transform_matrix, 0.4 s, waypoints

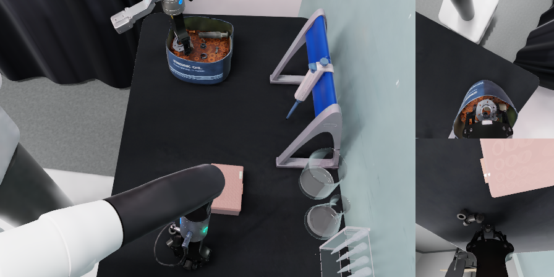R 473 -142 21, -7 -30 -95, 97 -22 0, 23. L 374 434 118, 7 8 -99, -53 85 3, 57. Camera 533 -286 888, -6 48 -88, 99 12 0
right matrix: 0.214 0.975 -0.065 0.473 0.928 -0.223 -0.298 -0.142 -0.305 0.003 -0.952 0.021; gripper: 0.023
left matrix: -0.846 -0.528 0.072 0.374 -0.522 0.849 0.085 0.434 -0.106 0.034 -0.994 0.118; gripper: 0.057

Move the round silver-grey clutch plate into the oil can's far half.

right matrix: 0.211 0.975 -0.063 0.472 0.929 -0.221 -0.296 -0.144 -0.303 0.004 -0.953 0.012
left matrix: -0.846 -0.529 0.072 0.374 -0.523 0.848 0.085 0.434 -0.106 0.035 -0.994 0.118; gripper: 0.016
